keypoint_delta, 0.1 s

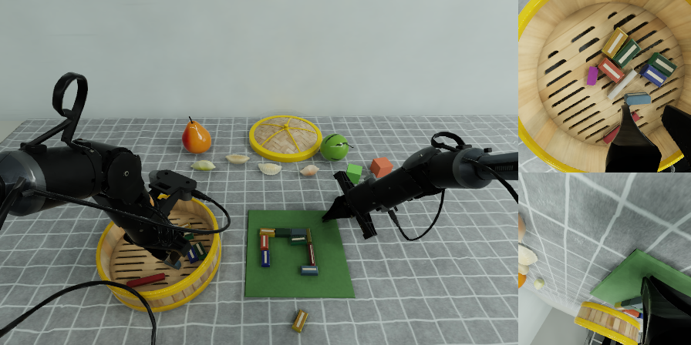R 153 488 380, -60 79 9, 31 34 -89, 0. L -165 436 267, 6 99 8, 88 -1 -47, 39. Camera 507, 0 68 73, 100 0 0

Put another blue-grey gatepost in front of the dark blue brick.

R500501500501502498502502498 L512504521486501464474500461
